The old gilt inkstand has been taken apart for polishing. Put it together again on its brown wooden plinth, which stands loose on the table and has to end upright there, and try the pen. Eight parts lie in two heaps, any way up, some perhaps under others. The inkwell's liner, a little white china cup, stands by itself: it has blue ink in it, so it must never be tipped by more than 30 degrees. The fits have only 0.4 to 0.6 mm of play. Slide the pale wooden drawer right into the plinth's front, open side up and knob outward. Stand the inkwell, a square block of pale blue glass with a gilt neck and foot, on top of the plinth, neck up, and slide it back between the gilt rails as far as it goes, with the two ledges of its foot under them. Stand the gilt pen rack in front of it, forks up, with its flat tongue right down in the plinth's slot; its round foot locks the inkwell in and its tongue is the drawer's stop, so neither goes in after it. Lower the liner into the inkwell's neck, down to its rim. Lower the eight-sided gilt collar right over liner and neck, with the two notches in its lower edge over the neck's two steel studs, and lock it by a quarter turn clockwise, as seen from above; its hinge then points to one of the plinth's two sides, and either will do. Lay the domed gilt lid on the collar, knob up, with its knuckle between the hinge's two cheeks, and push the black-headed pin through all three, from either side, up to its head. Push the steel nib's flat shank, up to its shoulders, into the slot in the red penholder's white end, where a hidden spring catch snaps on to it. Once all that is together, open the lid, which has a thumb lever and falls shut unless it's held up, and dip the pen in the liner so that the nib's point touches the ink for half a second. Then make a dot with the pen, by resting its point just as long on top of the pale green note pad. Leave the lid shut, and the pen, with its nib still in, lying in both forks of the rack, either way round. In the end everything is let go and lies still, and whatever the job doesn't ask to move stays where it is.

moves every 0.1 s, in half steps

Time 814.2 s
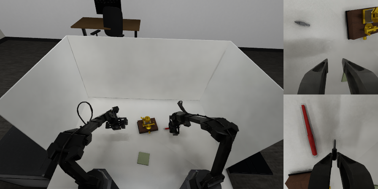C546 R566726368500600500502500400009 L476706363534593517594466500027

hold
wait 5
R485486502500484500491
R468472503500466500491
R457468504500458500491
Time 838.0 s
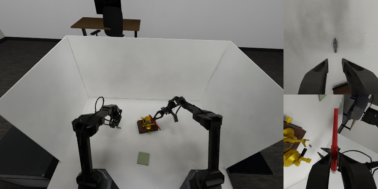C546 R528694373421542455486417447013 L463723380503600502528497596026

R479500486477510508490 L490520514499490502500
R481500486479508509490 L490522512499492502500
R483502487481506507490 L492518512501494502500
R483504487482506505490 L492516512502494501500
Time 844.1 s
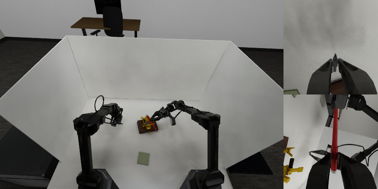C546 R523690369414522454491405471013 L467722383510599501529496596010

R502490486467504505490 L567464492502524478490
R503492490474504505490 L555472491499518481490
R505492491474504505490 L558468494502520480491
R503488488467504505490 L564462493502524478491
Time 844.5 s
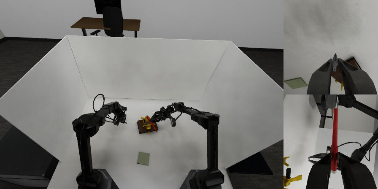C546 R523688367413512453494401488013 L476717382523597500540491591010

R504492493474502505490 L553466496501520482491
R504492493474504505490 L558466494502520480491
R503490488467504505490 L564462493503524476491
R505492491474504505490 L555468495501518482491
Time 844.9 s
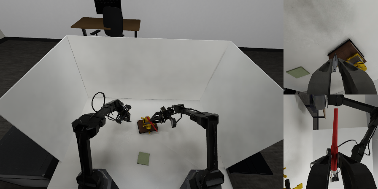C546 R522686365412501453497400504013 L486710381534594498550484585010

R503492490472502504490 L560466494502520480491
R503490488467504505490 L566460494503524476491
R503492490474502505490 L554470494501520482491
R503492490472502504490 L559466492502520480491
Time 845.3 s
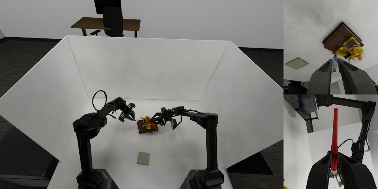C546 R522684363411491455500402520013 L495704380545589494557477579010

R501492488467504505490 L567460492502524478491
R501494488474502503490 L556470493501520482491
R503494490476502504490 L555474491501518484491
R501494490476502504490 L550480491501518484491
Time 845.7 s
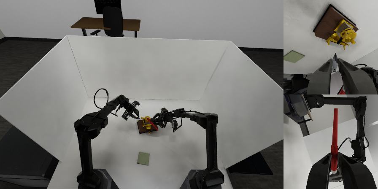C546 R523683362411482459503406534013 L504697380554584491562468571010

R501494490476502504490 L548482493499518483491
R501496490479502502490 L541488493498514487491
R499496489480500503490 L532494488498510491491
R499496489482500503490 L525498486500506494491
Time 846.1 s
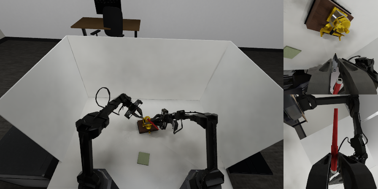C546 R523681361411476463506411545013 L509694379559580487565463567010

R496496491485500502490 L521498483499506496491
R498498491487498502490 L517496484
R498496491487498501490 L518494480
R498498491487500501490 L518494480
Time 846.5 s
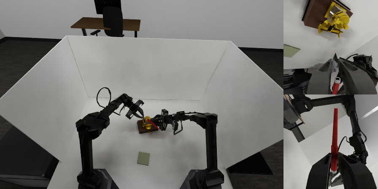C546 R523681360411472465507414551013 L512692377559579487565462566010

R500498492487500501490 L518494480499504498491
R500498492491500502490 L513496485
R500498494 L508500488
R499498496 L505502489
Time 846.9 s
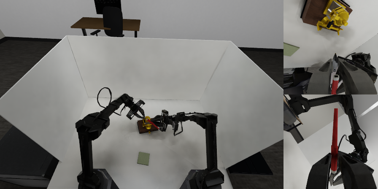C546 R523680359411470466508416554013 L513691376560579486566462565010

R497498495 L505502491
R499500496 L505504491
L507502491
L506502493
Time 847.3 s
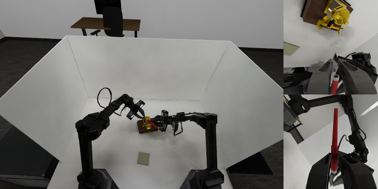C546 R523680359411470466508417555013 L513692376560579486566462565010

L503502497
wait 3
L504496499
L508492500502504501491
L509490496
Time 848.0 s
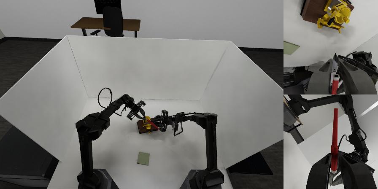C546 R523680359411470466508417555013 L514692374559579484567462564010

L510486494
L506488500
L501490502
L499494504
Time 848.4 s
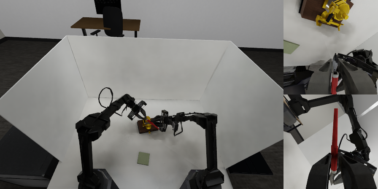C546 R523680359411470466508417555013 L515690374559579484567462563010

L499496504
L499496504
L499496504
L501498504
L499498502
L499498504
L499496504
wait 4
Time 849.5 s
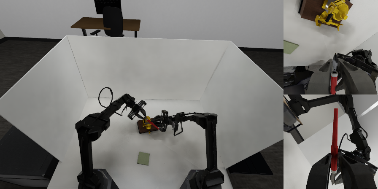C546 R523680359411470466508417555013 L515690374559579485567462563010

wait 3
L502500501
hold
hold
L501502496
L503498497
L501498496
L504498493
L504498493
L504500493
L505500491
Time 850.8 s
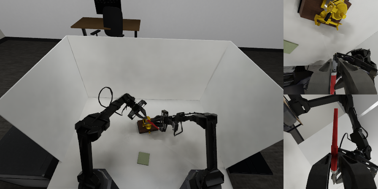C546 R523680359411470466508417555013 L516689374560579485567461563010

L506500487
L503500488
L505502489
L505502489
L505502489
L505502489
L505502489
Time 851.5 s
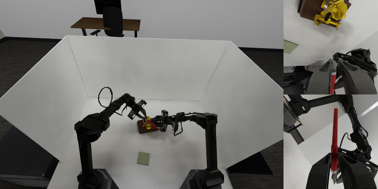C546 R523680359411470466507417555013 L516688374559579486567461564010

L505504489
L507502491
L506502493
L505500495
L505500495
L505500495
L505500495
L505500495
L505500495
L505502495
L503502497
L505502495
L503502497
L503502497
L505500495
L503502497
L503502497
L502502499
L499504502
L498506506
L495508511
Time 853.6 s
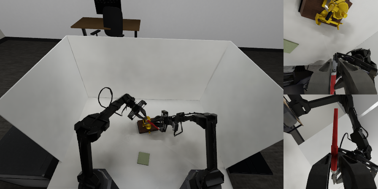C546 R523680358411469466507417555013 L516689373559579485567462564010

L491512516
L491508516
L489506516
L489504516
